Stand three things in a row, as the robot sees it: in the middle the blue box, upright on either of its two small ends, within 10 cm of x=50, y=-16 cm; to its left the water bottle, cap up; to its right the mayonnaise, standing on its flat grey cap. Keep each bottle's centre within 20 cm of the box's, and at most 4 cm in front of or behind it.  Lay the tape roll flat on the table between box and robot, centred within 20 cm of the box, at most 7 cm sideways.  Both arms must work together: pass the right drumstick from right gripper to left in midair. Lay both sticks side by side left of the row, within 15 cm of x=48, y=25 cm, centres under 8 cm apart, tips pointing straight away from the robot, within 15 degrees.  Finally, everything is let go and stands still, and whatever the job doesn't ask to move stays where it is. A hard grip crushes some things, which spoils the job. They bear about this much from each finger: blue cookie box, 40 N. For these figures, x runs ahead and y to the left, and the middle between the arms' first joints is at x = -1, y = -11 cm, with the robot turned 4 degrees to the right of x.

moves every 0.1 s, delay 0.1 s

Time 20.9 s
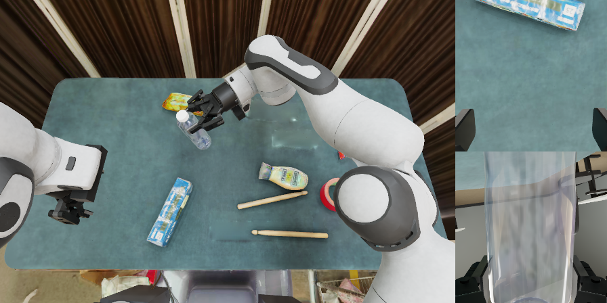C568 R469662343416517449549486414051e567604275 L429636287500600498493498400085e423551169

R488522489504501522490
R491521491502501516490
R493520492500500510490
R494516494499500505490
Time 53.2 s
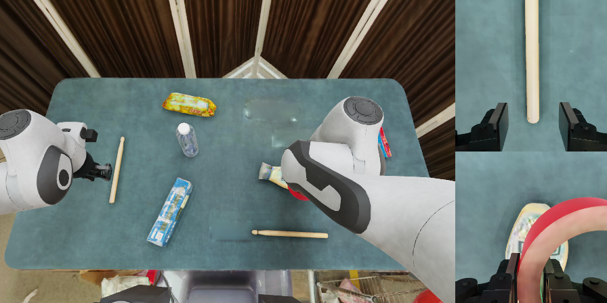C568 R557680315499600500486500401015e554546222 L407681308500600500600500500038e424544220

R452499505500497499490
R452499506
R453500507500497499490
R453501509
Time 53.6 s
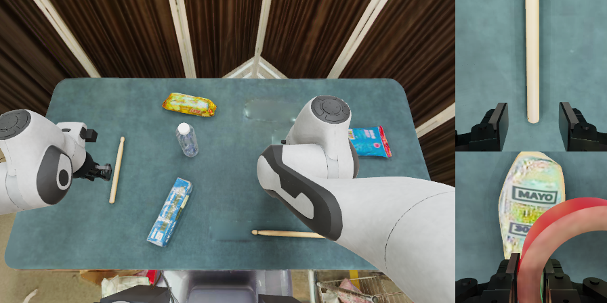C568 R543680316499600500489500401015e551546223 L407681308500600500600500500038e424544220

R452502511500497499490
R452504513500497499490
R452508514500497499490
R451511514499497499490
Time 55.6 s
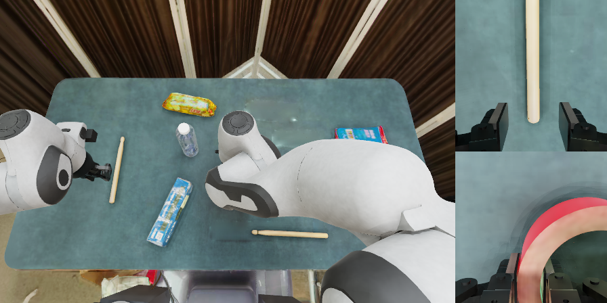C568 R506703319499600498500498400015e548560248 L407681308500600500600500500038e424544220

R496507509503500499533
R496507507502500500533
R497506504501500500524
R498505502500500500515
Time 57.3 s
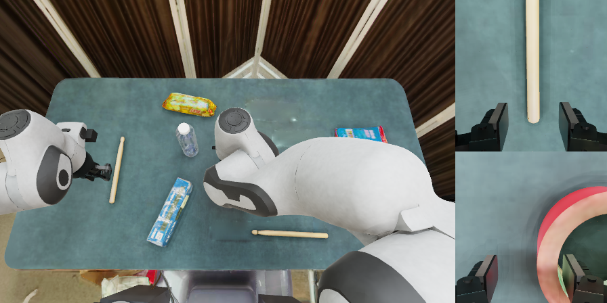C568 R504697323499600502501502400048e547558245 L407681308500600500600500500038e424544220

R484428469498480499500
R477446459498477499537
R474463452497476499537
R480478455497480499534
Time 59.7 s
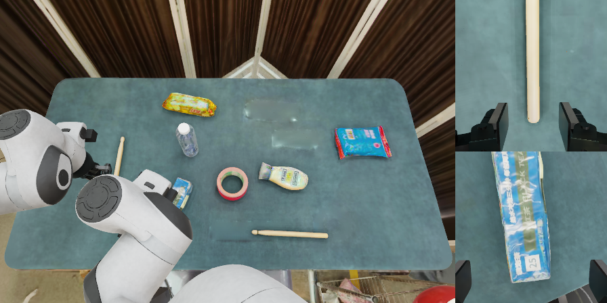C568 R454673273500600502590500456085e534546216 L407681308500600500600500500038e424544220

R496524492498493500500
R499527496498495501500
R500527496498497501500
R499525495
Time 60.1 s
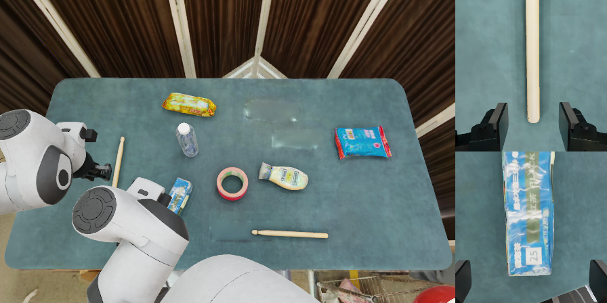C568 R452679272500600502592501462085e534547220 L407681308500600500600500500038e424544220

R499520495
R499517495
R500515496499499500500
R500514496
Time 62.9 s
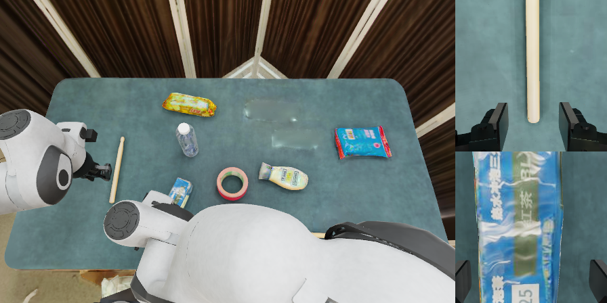C568 R453702270500600500593500464085e528557239 L407681308500600500600500500038e424544220

R494509505
R494504505
R494501505
R495499506
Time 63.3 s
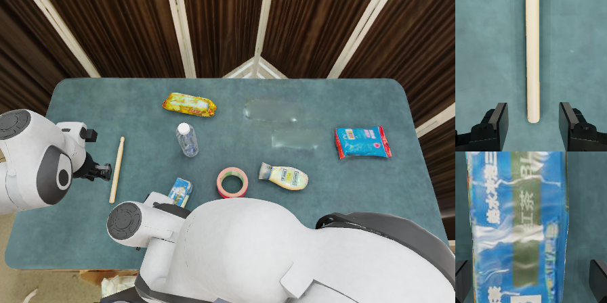C568 R453705270500600500593500464085e527559241 L407681308500600500600500500038e424544220

R495499506500501500460
R496499505500501500460
R497500504500501500460
R498500502500501499460
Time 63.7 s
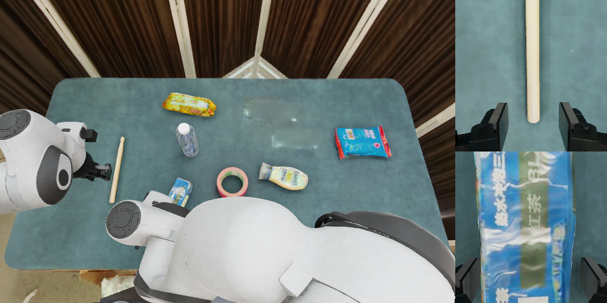C568 R452704271499600500593501463062e527559241 L407681308500600500600500500038e424544220

R500500501499500499460
R501500500499500499460
R501501500499500499460
R501501500499500499460
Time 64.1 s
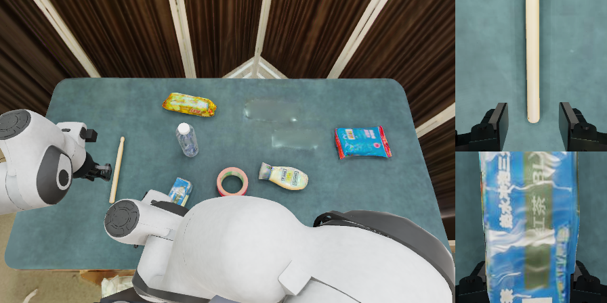C568 R451704271499600500593501463045e526559241 L407681308500600500600500500038e424544220

R501501500499500499460
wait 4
R501495500
R501489500
R501475500
R502462499
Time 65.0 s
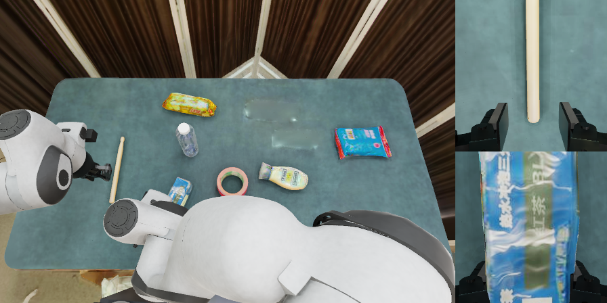C568 R451704272500600500593500462045e527558240 L407681308500600500600500500038e424544220

R503444499
R507431500
R510443500
R512461499502498499490
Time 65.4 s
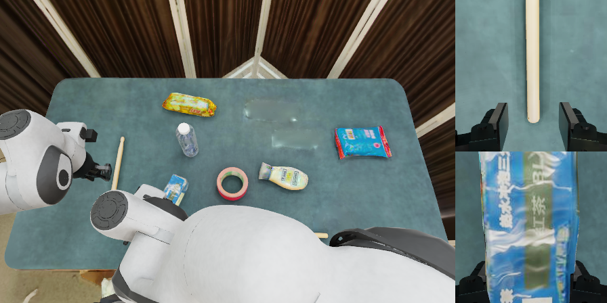C568 R448689272499600498592501461045e530554235 L407681308500600500600500500038e424544220

R514480497502498498490
R514493495
R513498494
R512498495
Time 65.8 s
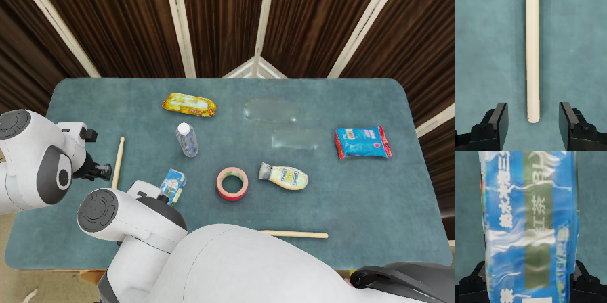C568 R449686272499600500592501462045e532551229 L407681308500600500600500500038e424544220

R510496497
R507495498
R503495499
R501496499
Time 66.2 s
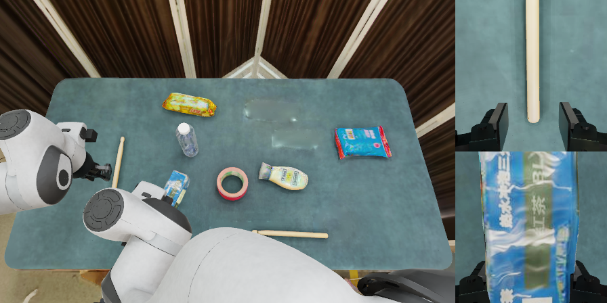C568 R452685271500600500593500462045e532550227 L407681308500600500600500500038e424544220

R499498500
hold
R499501501
R499502500
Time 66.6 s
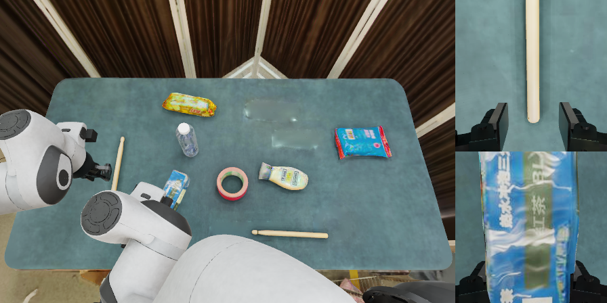C568 R452684271501600500593500463045e533549226 L407681308500600500600500500038e424544220

R499502500
R498502500
R498502500
R498502500
R498502500
R498502500
R498502501
R498501501
R498500502
R498499502
R498499502
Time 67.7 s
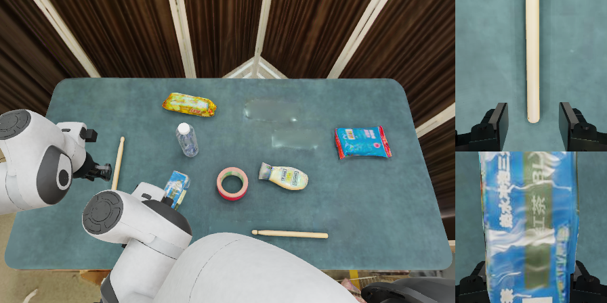C568 R452685271501600500593499462045e532550226 L407681308500600500600500500038e424544220

R498499501
hold
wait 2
R501487501498501503490
R502474503497502505490
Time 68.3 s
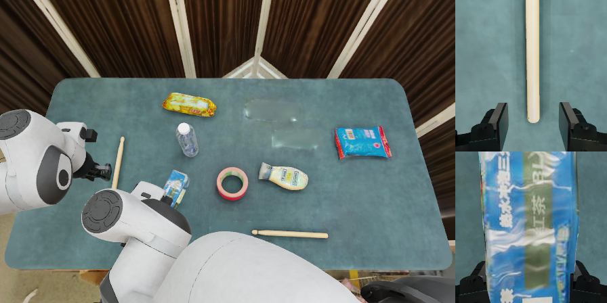C568 R451684271500600499593500462045e533549225 L407681308500600500600500500038e424544220

R507455509494505510490
R514440515493507514490
R521434519492508515490
R525433520492509516490
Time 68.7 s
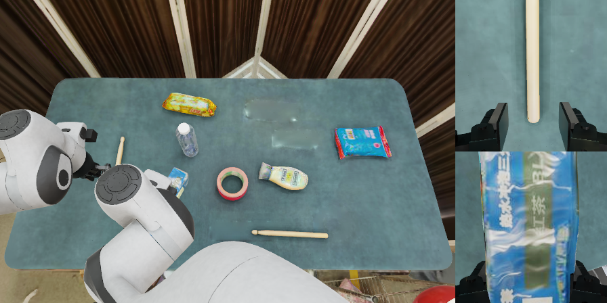C568 R451672275484598488589509455045e535547217 L407681308500600500600500500038e424544220

R527441522491509516490
R529448524489509516490
R530459528488508516490
R530468531486508516490
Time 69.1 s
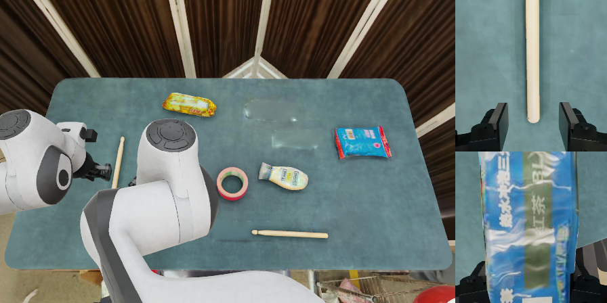C568 R457657281468593481583517446044e537544206 L407681308500600500600500500038e424544220

R523479524489506513490
R522485526488506513490
R520488527487506514490
R514491522489505512490
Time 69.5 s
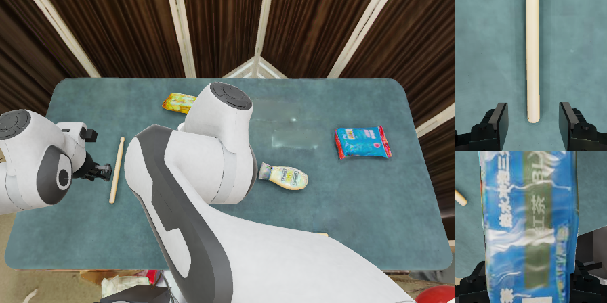C568 R466649290453584473575522437044e540544209 L407681308500600500600500500038e424544220

R517493527487505513490
R519493530485505514490
R515494524487504512490
R518495530486505514490
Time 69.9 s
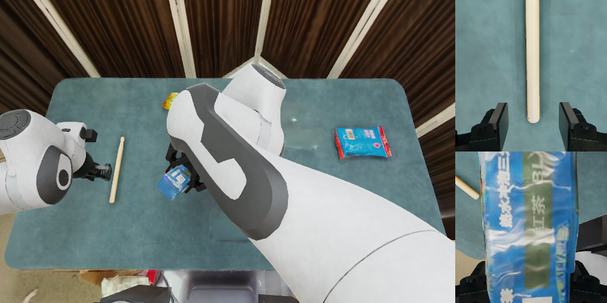C568 R473647298442574467569522431044e544545218 L407681308500600500600500500038e424544220

R519496532484505515490
R514496526487504512490
R517497530486504513490
R518497533484504515490
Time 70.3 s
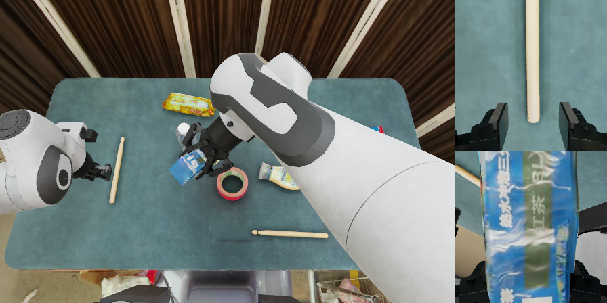C568 R479647306433563461562521425044e549549229 L407681308500600500600500500038e424544220

R513496526487503513490
R517497531485503513490
R519497534484503514490
R515496528486503512490
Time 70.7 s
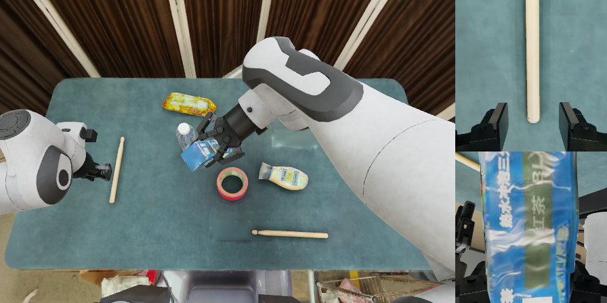C568 R485647314425549456558518421044e555555241 L407681308500600500600500500038e424544220

R518496533484503513490
R520496535482503513490
R517495531484503511490
R520497535483503512490
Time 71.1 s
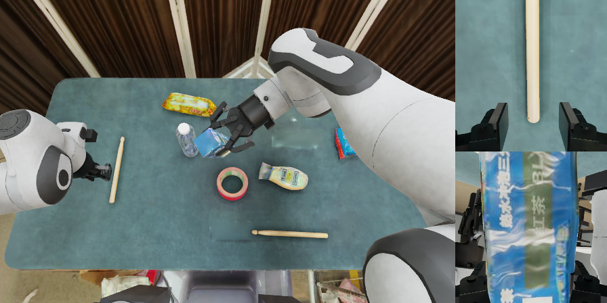C568 R491647322419534453554514417044e561564251 L407681308500600500600500500038e424544220

R522498537481502512490
R519497534483502511490
R521502537482501512490
R523507538482501512490
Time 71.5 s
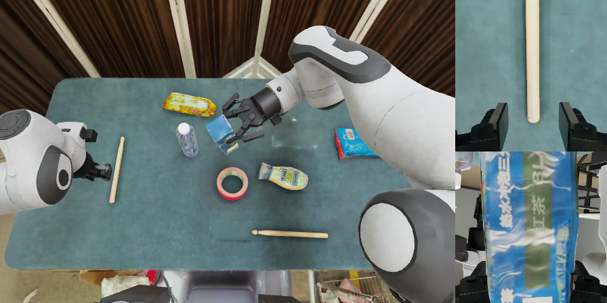C568 R498648331415519451551508414044e567576261 L407681308500600500600500500038e424544220

R521507536483500512490
R517518530484500511490
R513524524485500510490
R509526518487500509490
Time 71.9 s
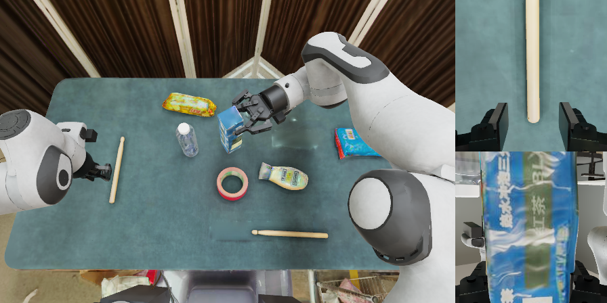C568 R503654339413504450550501413044e571591269 L407681308500600500600500500038e424544220

R506522514488500508490
R504512511491499506490
R502507509494499504490
R500503507496499502490
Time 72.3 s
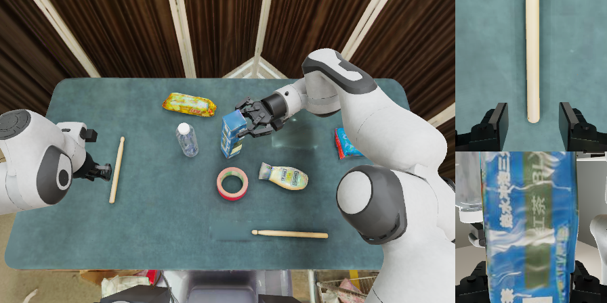C568 R505663341413495451549498413044e573604274 L407681308500600500600500500038e424544220

R499501506497499501490
R498500504497499500490
R498501503497499500490
R499502502497499500490
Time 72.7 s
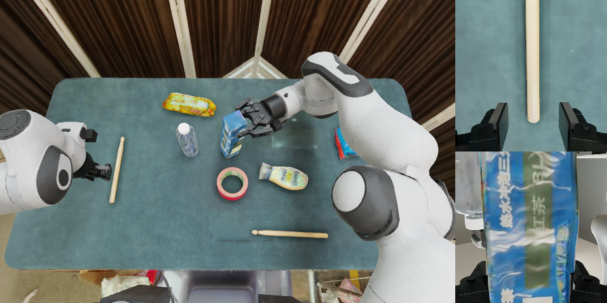C568 R505665342413494451549498413044e573607274 L407681308500600500600500500038e424544220

R500501501497499500490
R500499501497499500490
R500497501497498500490
R500496501497498499490
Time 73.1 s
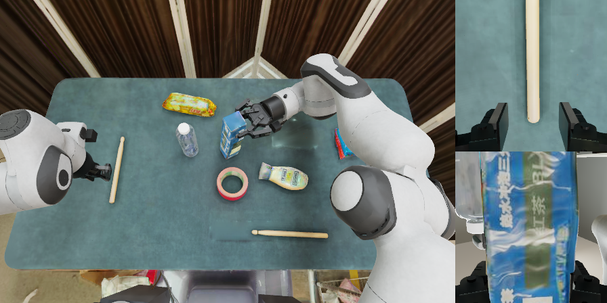C568 R505667342413494451549498413044e572609275 L407681308500600500600500500038e424544220

R500496501497498499490
R500499500
R500502500
R500503500
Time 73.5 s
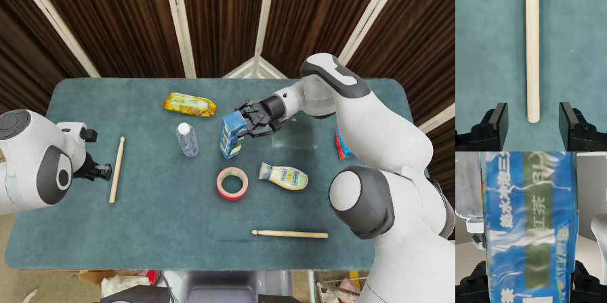C568 R505666342413493450550497413044e572609275 L407681308500600500600500500038e424544220

R500503499
R500502499
hold
hold
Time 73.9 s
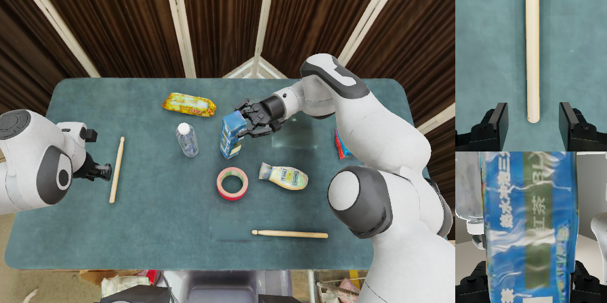C568 R505667342414493450550496413044e572610275 L407681308500600500600500500038e424544220

hold
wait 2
R500501499
R500501499
R500501498
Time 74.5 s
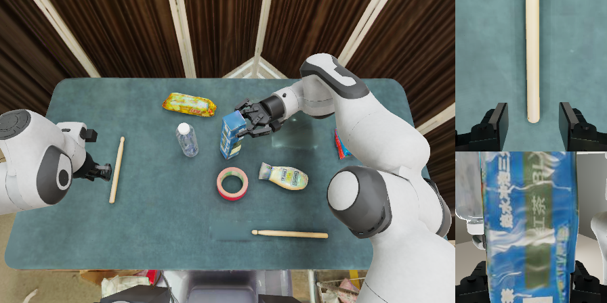C568 R505667343414493450550496414044e572611275 L407681308500600500600500500038e424544220

R500501498
R501501499
R501501499
hold
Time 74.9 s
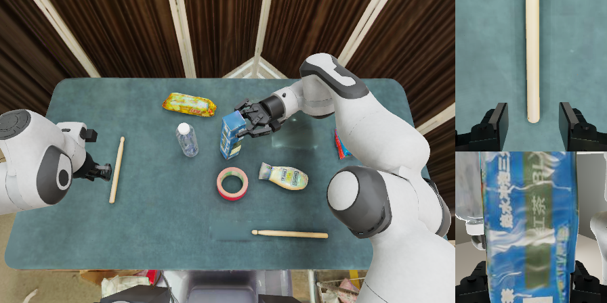C568 R505667342414493450551496414044e572611275 L407681308500600500600500500038e424544220

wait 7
R501501499500501500540
R501501499500501500540
R501501499500501500540
R500499501500501501533
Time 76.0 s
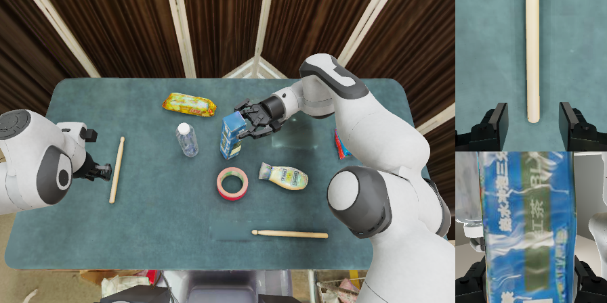C568 R505668341414493449551495414061e572611275 L407681308500600500600500500038e424544220

R498497503501501501524
R498495503501501501515
R497495503501501501506
R498495503
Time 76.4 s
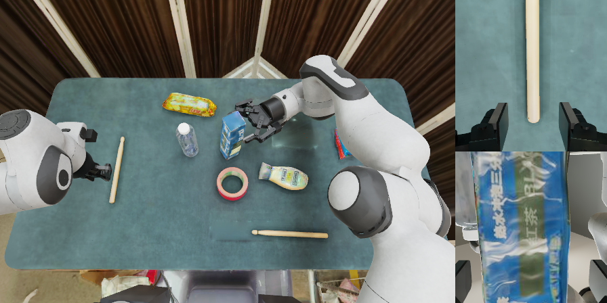C568 R506668341414493449551495414085e572611275 L407681308500600500600500500038e424544220

R498496503
R499497503
R499497503
R500498503
